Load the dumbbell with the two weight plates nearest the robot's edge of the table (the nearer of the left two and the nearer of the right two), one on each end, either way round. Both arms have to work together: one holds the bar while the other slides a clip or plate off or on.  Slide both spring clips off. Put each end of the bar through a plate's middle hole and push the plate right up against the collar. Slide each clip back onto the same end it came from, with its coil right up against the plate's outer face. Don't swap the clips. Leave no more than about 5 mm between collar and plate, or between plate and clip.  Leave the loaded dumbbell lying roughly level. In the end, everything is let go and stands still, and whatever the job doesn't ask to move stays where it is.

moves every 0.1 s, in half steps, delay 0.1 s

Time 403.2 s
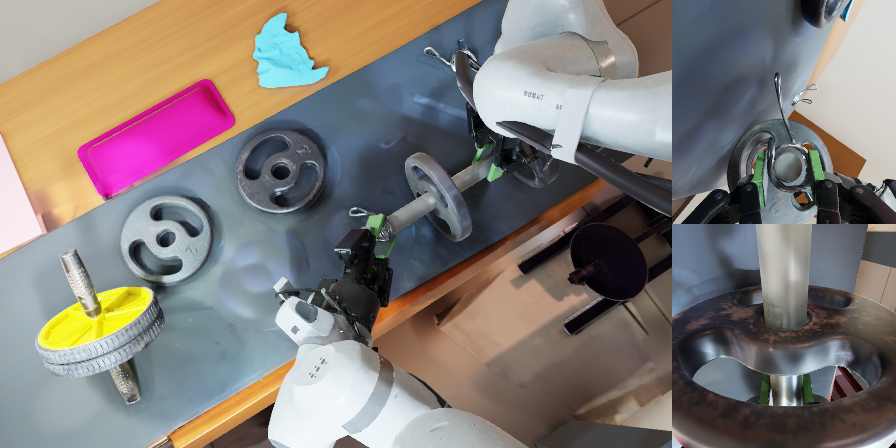C575 R558734332497595468552475419028e609602267 L517731309533534588459421546040e531609200

R501504507 L527498518512498488490
R501504507 L528496516510508491490
R501504507 L528496516509514495490
R501504507 L528496516504510500490
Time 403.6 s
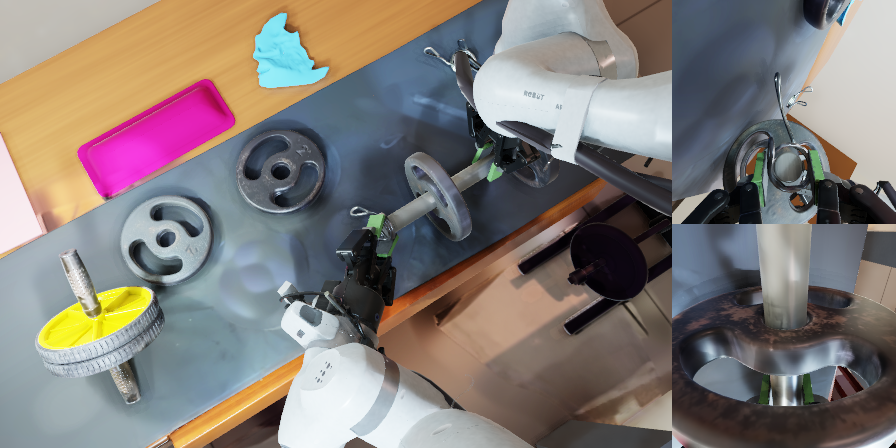C575 R558734332497595468552475419028e609602267 L517731309532532589456421543040e532609200

R501504507 L526496516502506501490
R501504507 L526496516
R501504507 L526496516
R501504507 L526496516
R501504507 L526496516
R501504507 L526496516
R501504507 L526496516
R501504507 L526496516
R501504507 L526496516
R501504507 L519496511
R501504507 L514494508502502501490
R501504507 L509494504
R501504507 L504494502501500498490
R501504507 L498494499
R501504507 L498494499
R501504507 L498494499
R501504507 L498494499501500498514
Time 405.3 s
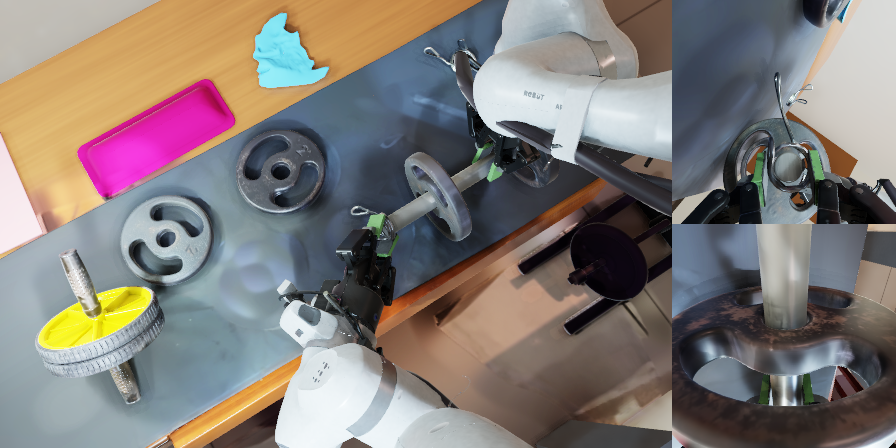C575 R558734332497595468552475419028e609602267 L517731309533531589456421544040e532610200

R501504507 L498494499501500498514
R501504507 L498494499501500498514
R501504507 L499496497500498500511
R501504507 L494504493
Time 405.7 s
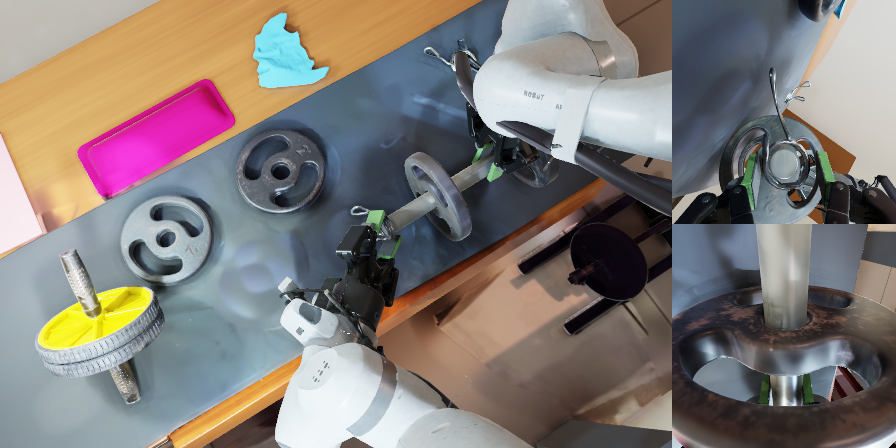C575 R558734332497595468552475419028e609602267 L518730310534530589456421543054e532610200

R501504507 L492510492
R501504507 L492510492
R501504507 L493508495
R501504507 L494506499
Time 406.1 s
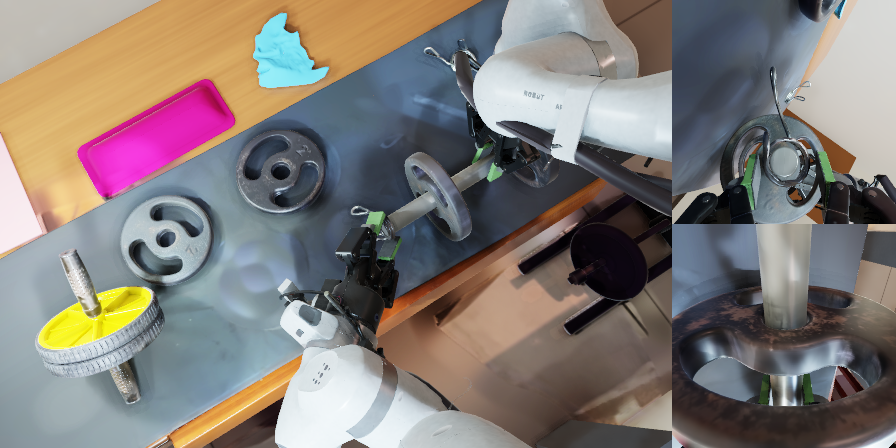C575 R558734332497595468552475419028e609602267 L518730309533530589456421543054e532609200

R501504507 L497504501
R501504507 L497502503
R501504507 L498500504498502504500
R501504507 L498498504498508506500
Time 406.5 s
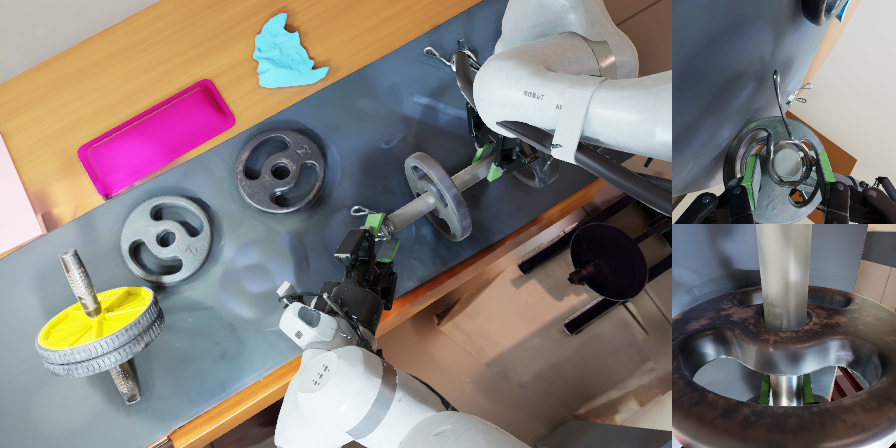C575 R558734332497595468552475419028e609602267 L517731309533531589456421544054e532609200

R501504507 L500498504496512509500
R501504507 L502498505494516513500
R501504507 L502498505493518512500
R501504507 L504498506493518512500
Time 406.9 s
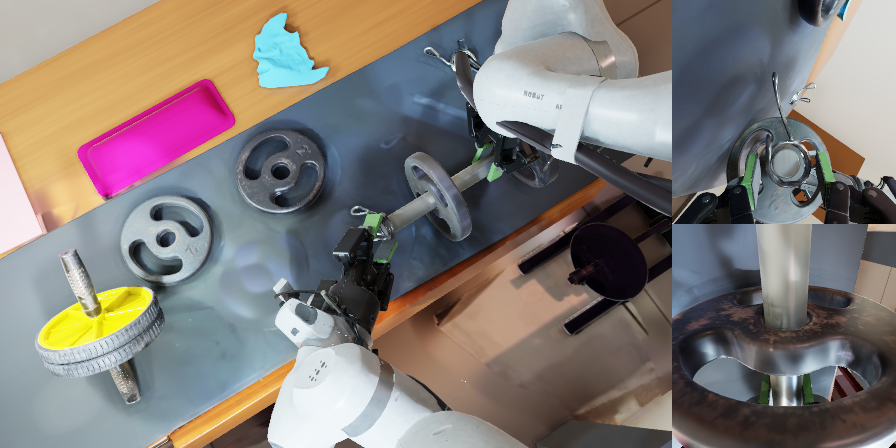C575 R558734332497595468552475419028e609602267 L516730308535534587461421546054e532609199

R501504507 L504498506493518512500
R501504507 L504500506493518512500
R501504507 L506500507493518512500
R501504507 L506500507492518514500
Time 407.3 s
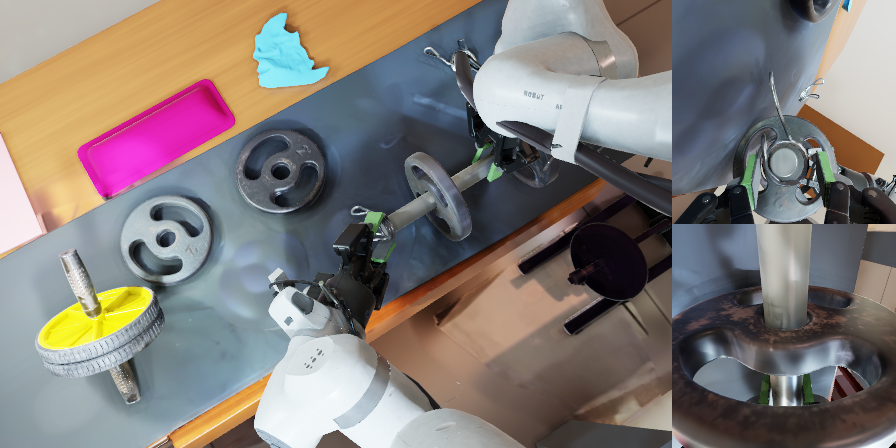C575 R558734332497595468552475419028e609602267 L516730308539539584469420551054e532608199

R501504507 L507502505493514510500
R501504507 L505502504495510507500
R501504507 L505502504497506503500
R501504507 L506504502497506501500
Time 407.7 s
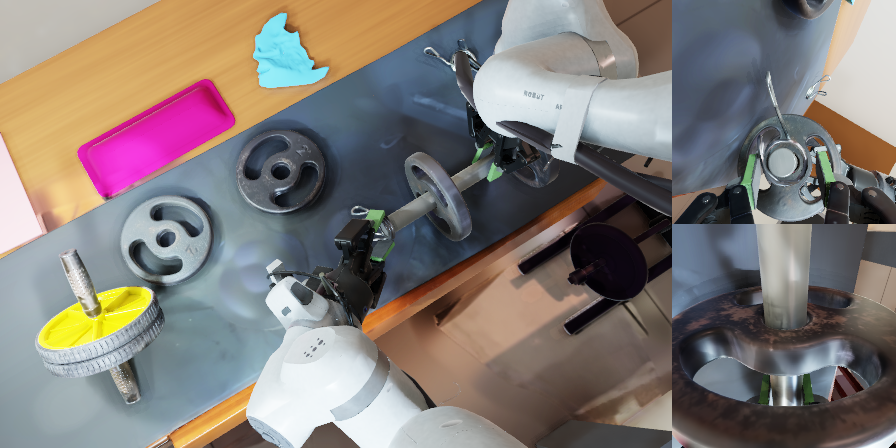C575 R558734332497595468552475419028e609602267 L516729309541542581475420554054e532608199

R501504507 L505504504
R501504507 L505504504
R501504507 L502502505
R501504507 L500502504
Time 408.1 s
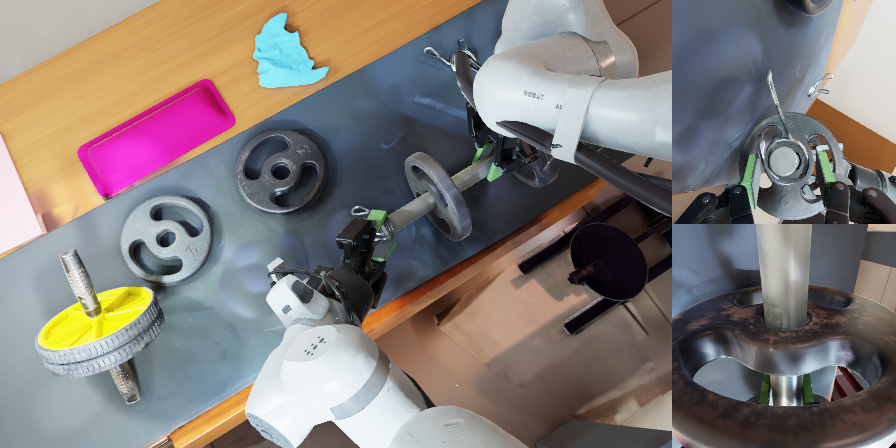C575 R558734332497595468552475419028e609602267 L517729309543543580476420555054e532608199

R501504507 L498504504
R501504507 L497506501
R501504507 L497506501
R501504507 L497506501
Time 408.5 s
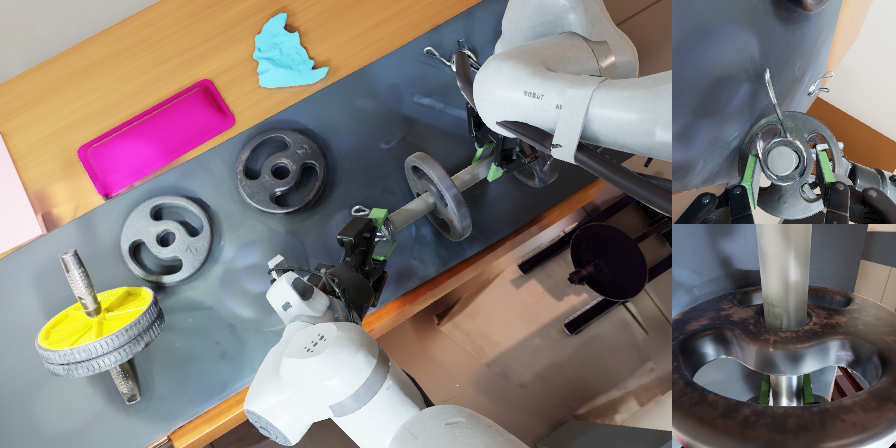C575 R558734332497595468552475419028e609602267 L517729309543543579476420556054e532608199

R501504507 L497506501
R501504507 L497506501
R501504507 L497506501
R501504507 L497506501
R501504507 L500506500
R501504507 L502504501
